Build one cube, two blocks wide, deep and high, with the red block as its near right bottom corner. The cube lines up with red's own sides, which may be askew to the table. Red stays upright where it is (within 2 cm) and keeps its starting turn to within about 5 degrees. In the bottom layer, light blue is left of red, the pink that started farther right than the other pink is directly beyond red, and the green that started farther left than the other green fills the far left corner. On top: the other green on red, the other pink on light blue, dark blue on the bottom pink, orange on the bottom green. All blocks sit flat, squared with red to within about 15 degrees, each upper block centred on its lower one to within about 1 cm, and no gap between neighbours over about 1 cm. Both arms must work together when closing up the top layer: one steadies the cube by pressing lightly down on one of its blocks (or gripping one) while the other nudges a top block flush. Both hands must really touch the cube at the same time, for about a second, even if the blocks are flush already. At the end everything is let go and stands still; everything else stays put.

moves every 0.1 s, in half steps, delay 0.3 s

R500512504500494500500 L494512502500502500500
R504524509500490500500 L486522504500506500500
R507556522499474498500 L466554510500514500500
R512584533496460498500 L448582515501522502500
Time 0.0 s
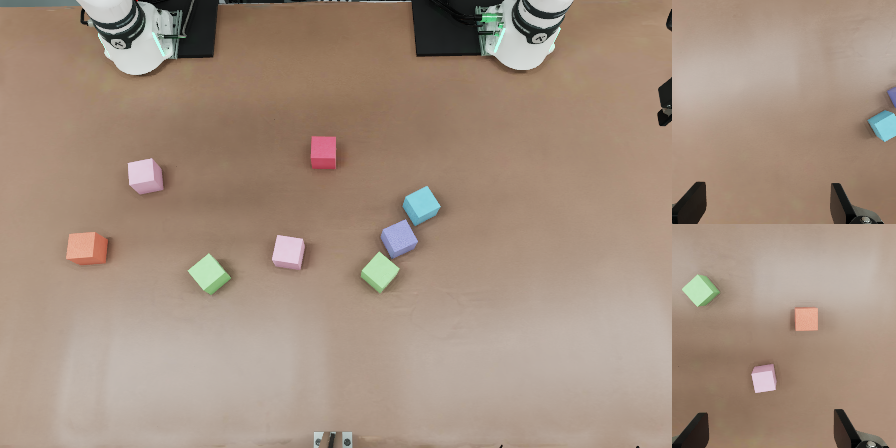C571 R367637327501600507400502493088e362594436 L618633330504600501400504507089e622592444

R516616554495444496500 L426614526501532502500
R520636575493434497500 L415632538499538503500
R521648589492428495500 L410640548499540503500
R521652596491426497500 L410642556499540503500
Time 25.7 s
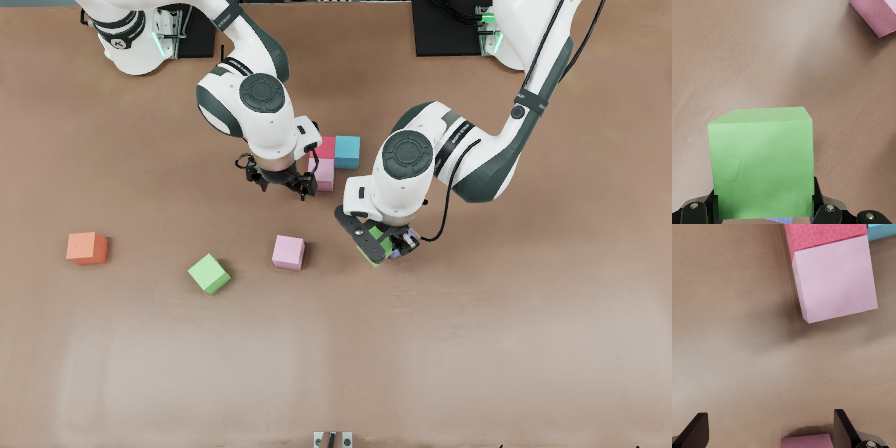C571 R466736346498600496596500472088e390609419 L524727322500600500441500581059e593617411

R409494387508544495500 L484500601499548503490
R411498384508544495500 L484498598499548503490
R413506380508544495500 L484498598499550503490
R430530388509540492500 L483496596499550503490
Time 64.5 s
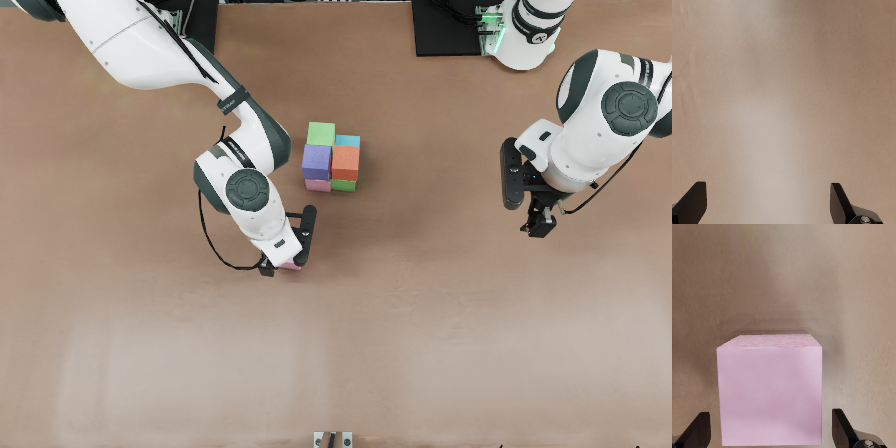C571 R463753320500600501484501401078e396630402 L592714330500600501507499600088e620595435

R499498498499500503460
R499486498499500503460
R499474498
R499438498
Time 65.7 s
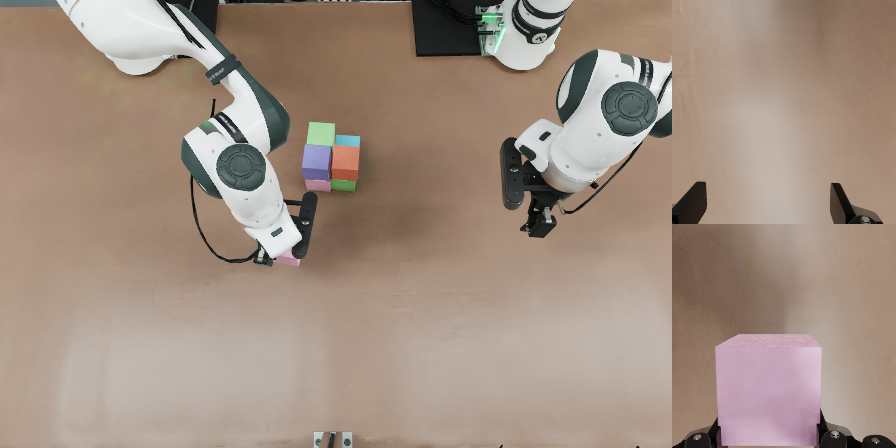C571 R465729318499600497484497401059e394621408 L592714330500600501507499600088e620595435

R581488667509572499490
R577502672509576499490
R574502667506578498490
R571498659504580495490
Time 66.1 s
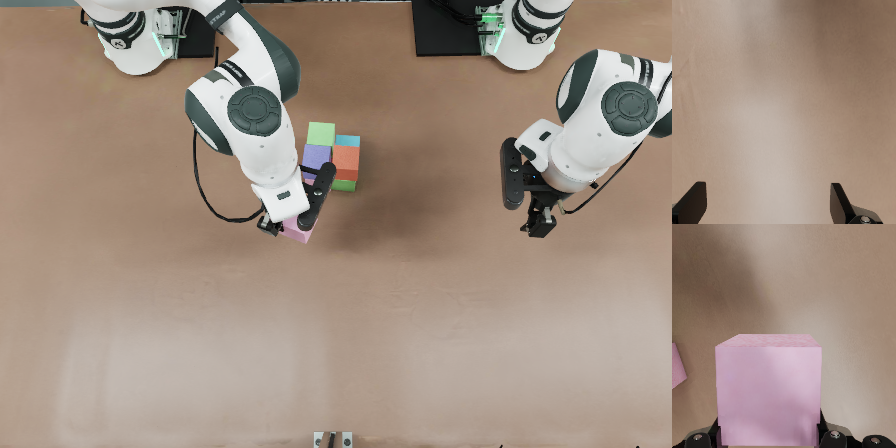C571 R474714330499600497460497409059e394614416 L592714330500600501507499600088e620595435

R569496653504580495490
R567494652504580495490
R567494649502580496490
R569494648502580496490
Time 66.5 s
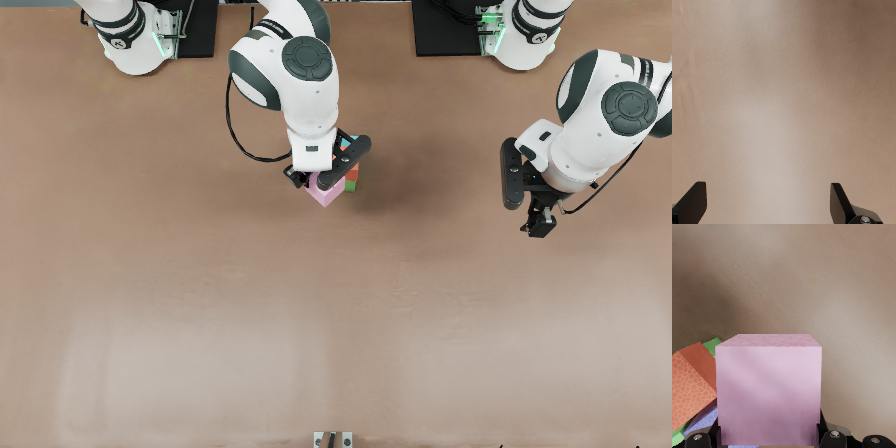C571 R489716354498600498428498430059e399611424 L592714330500600501507499600088e620595435

R569494648502580496490
R563494635505574497490
R554494622505568497490
R537494588505552497490
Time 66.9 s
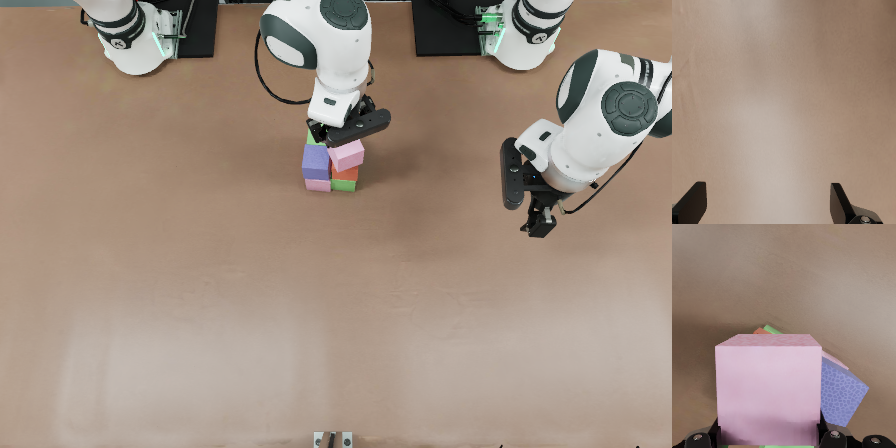C571 R502716375499600498407498464059e403609431 L592714330500600501507499600088e620595435

R524494560505540497490
R509494532505524497490
R501494516505516497490
R498494508505510497490
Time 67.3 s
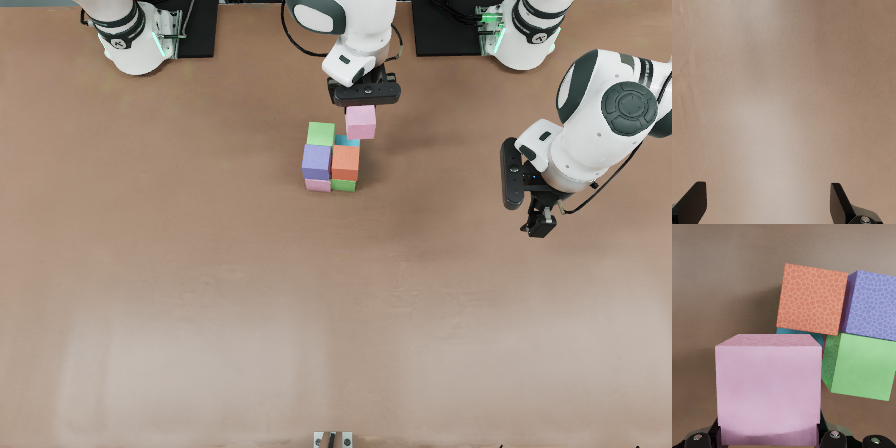C571 R511717393499600498400499493059e406609436 L592714330500600501507499600088e620595435

R498494508505508497490
R498494511506506498490
R497494514506506498490
R498494511504504500490
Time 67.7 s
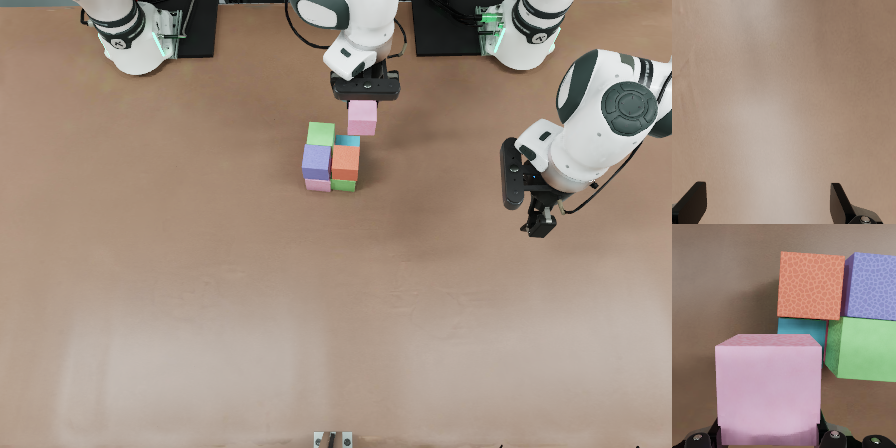C571 R512717394499600498400499500059e407609437 L592714330500600501507499600088e620595435

R495494508
R494494506
R495494503
R494496502
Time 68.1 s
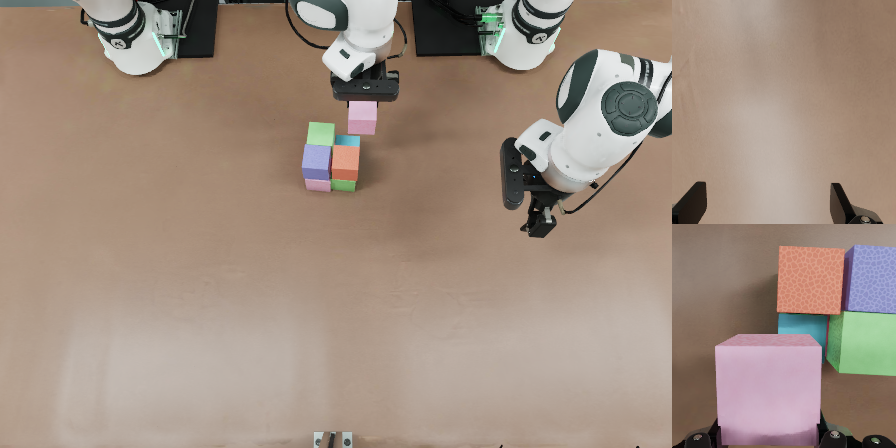C571 R512717395500600500400500502059e407609437 L592714330500600501507499600088e620595435

R492498503
R492500503
R492502503
R496500500
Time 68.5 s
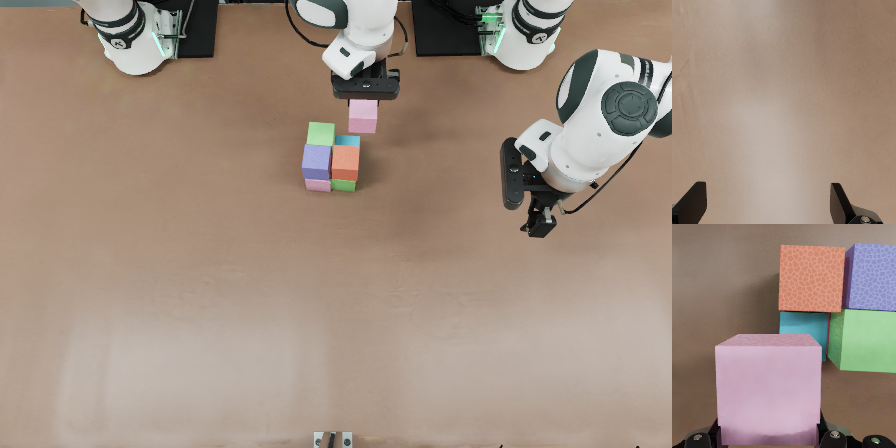C571 R513716396500600500400500502059e407609438 L592714330500600501507499600088e620595435

hold
hold
hold
hold
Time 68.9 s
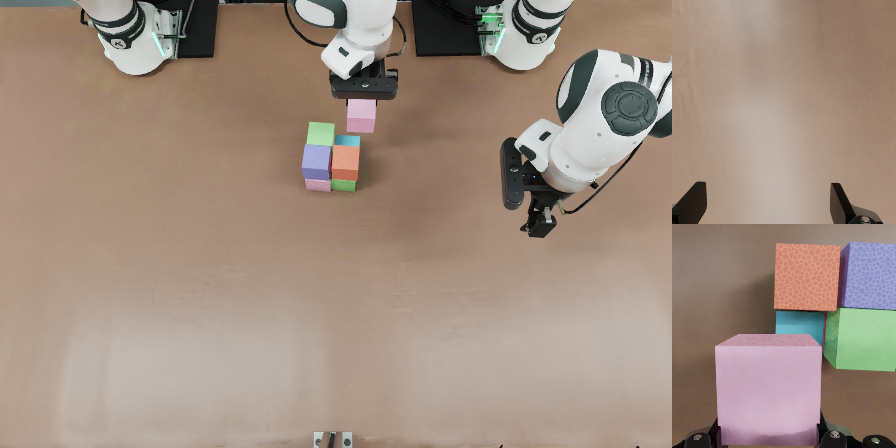C571 R512716396499600500400499502059e406608438 L592714330500600501507499600088e620595435

R502512503500504500490
R503522508500506500490
R504548509499506498490
R505568508
R509586503
R512598497
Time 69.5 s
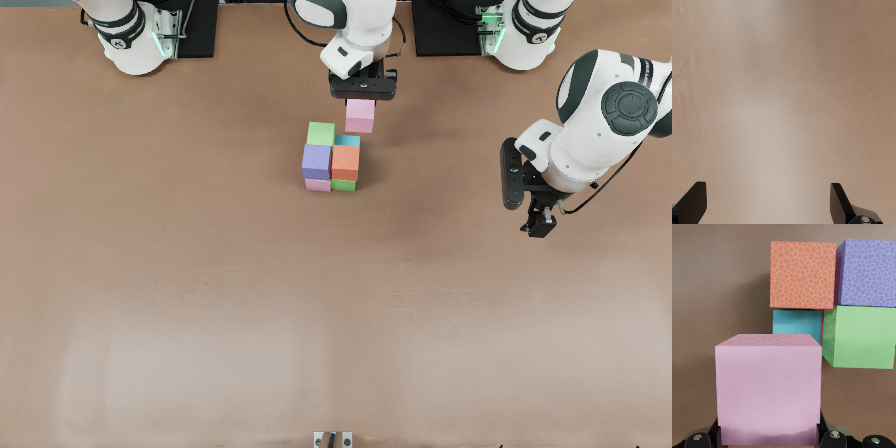C571 R511717396499600501400499504059e407608438 L592714330500600501507499600088e620595435

R508592490
R503584486
R494564483
R487544480
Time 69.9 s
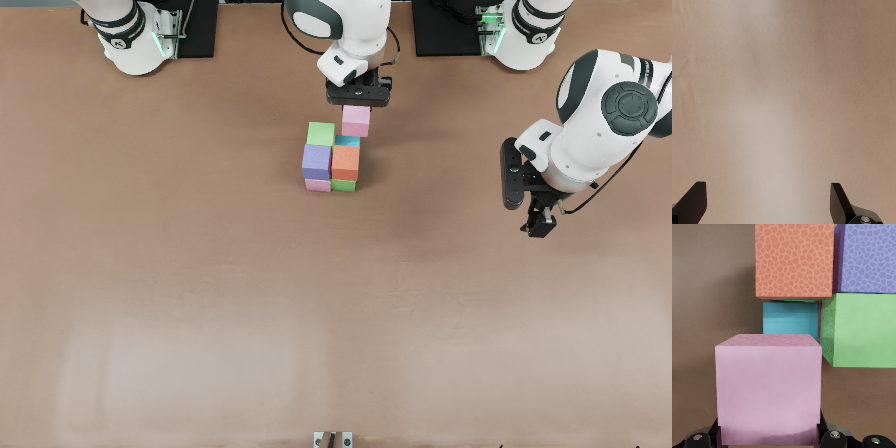C571 R509726398499600501400499506059e408609437 L592714330500600501507499600088e620595435

R485530481 L486498504501494502460
R486522483 L474498507501488502460
R493514485 L438496514505470504460
R498508489 L405492523507454507460
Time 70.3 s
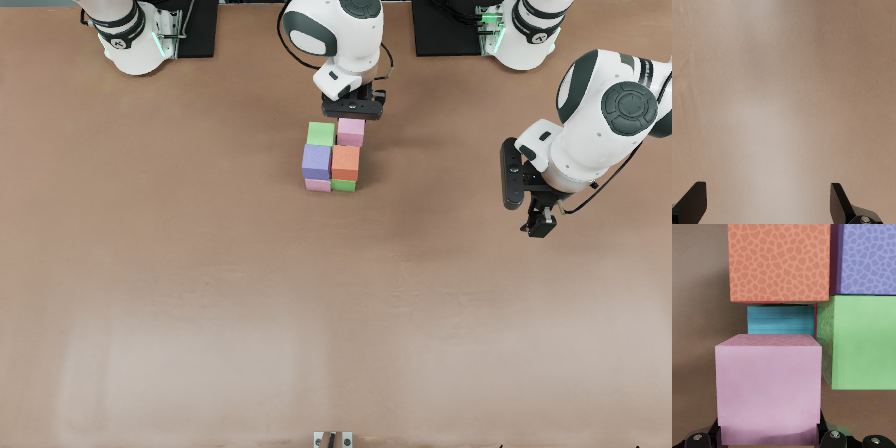C571 R507735397498600501400498507059e409611436 L592714330500600501507499600087e620595435

R503504491498494497490 L370488531513440509460
R505502492498494497490 L349486535516430511460
R505502492498494497490 L339484534519426511472
R506502494498494497490 L336486529520422513488
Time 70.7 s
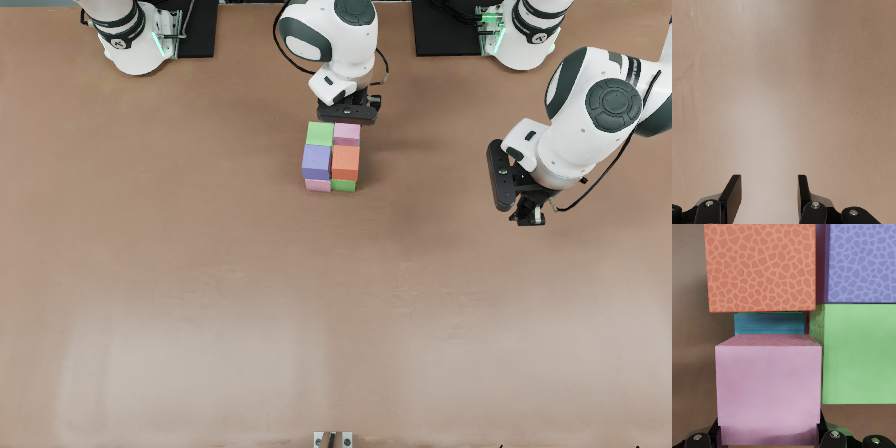C571 R505737396498600501400498508059e409611435 L585713332500600501492499600036e619595436

R506502494 L335490528522422512500
R502502496 L335494525525422513500
R502504499499498498530 L334496526528422510500
R500508500500498500530 L333496524530422509500
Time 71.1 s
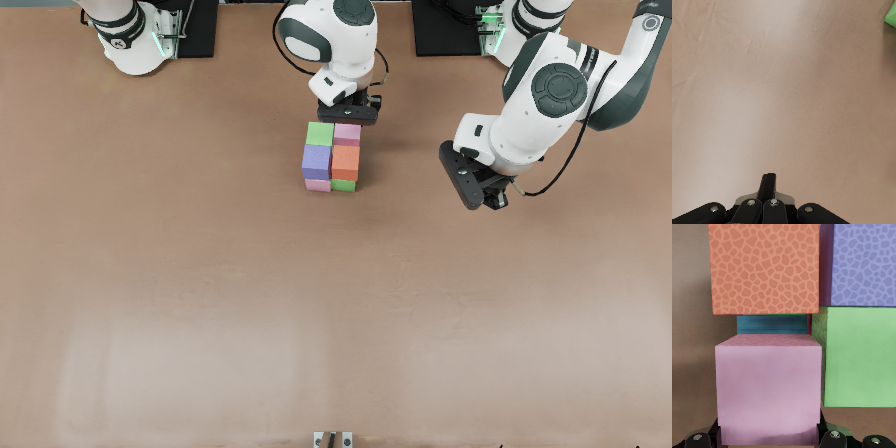C571 R505737396499600501400499507059e409611435 L564710339496600504457495590000e615595435

R500506500498500501530 L331496525531424508500
R502504499498500501522 L329494526531424508500
R503504505494498502510 L330494528532424506500
R503504512489498502500 L332494531532424506500
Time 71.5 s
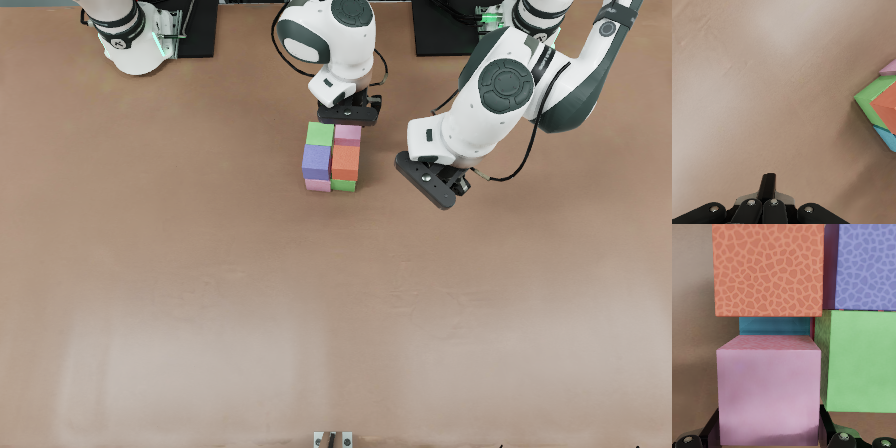C571 R505737395500600501400500506073e409611435 L543709344491599509426487566000e610598431

R503504524478496502500 L340502543534428504500
R502502537469498503500 L349510554533432503500
R500498538463500505500 L387528575528450503500
R497494533460500504500 L421544591524464504500
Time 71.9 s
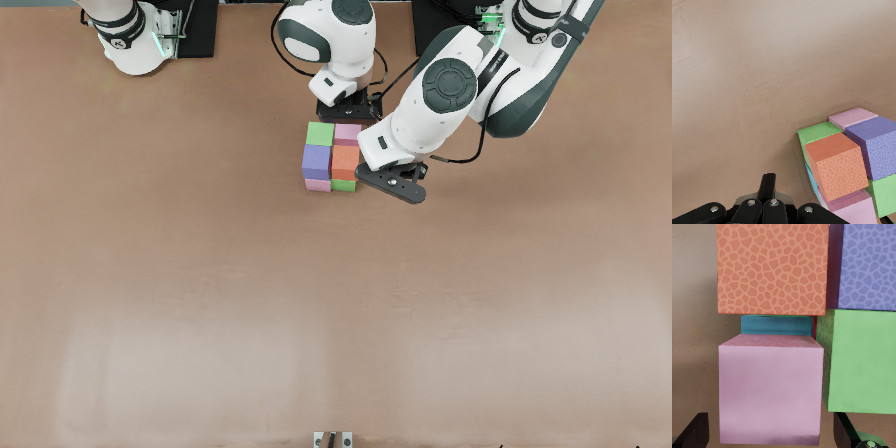C571 R505738396500600498400500504088e409611436 L520708349485598514407481532000e604602426

R495490522459502503500 L451560591517478504500
R495490510459504503500 L473572588510486505500
R493492504465504501460 L484568567508490505500
R496492500472504501460 L488554548508492505500
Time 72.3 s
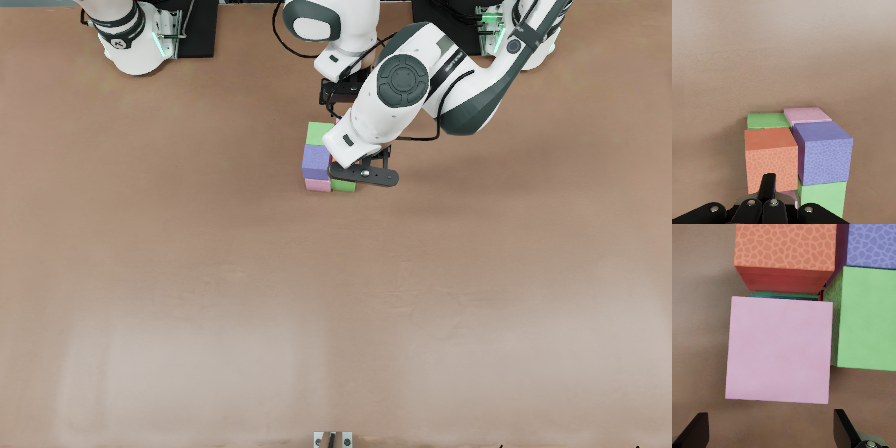C571 R506739402498598481400498501088e410610441 L505712360482596520402480508000e599605424

R497492495483504499460 L490528528508492505500
R497490488488506500460 L488510515506494506500
R497490485493506500470 L485502510506494506500
R497490485493506500481 L484498508506494506500
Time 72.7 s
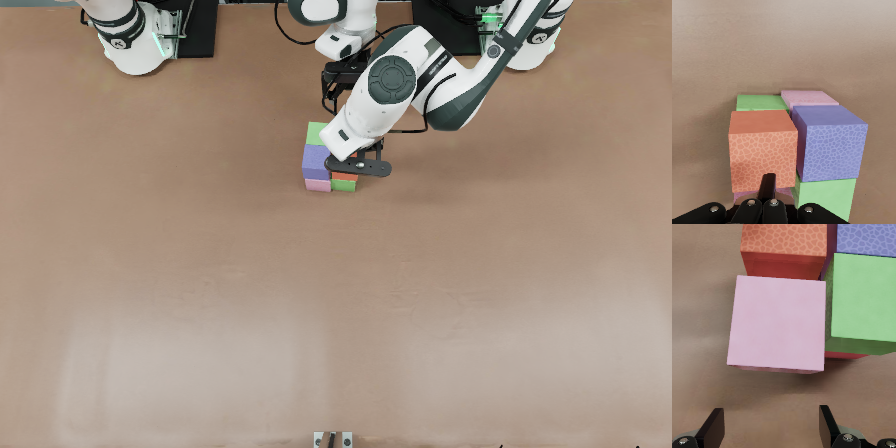C571 R506739405498594467400497500063e411609447 L503722369482596521402480505000e597605425

R500490488493504500500 L485500510506494506500
R500492493494504499500 L485500510506494506500
R499494498 L488500508505496504500
L492502505
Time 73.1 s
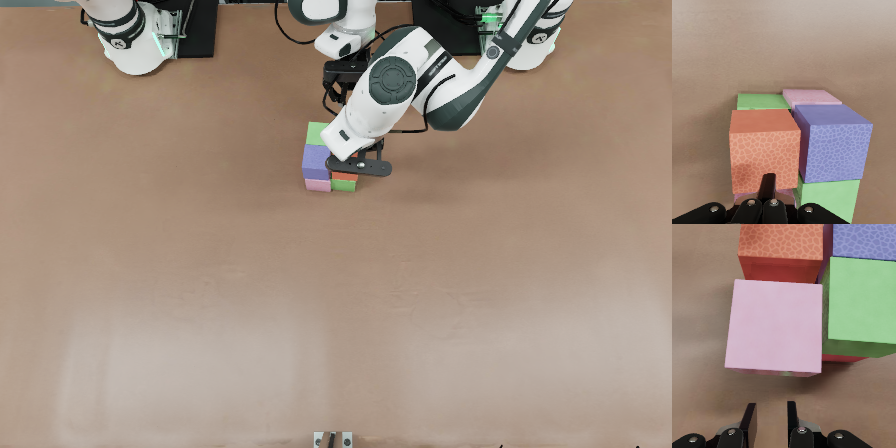C571 R506738403497594465400498501025e411609448 L503723369481596521402480505000e597605425

L495502503
hold
hold
hold
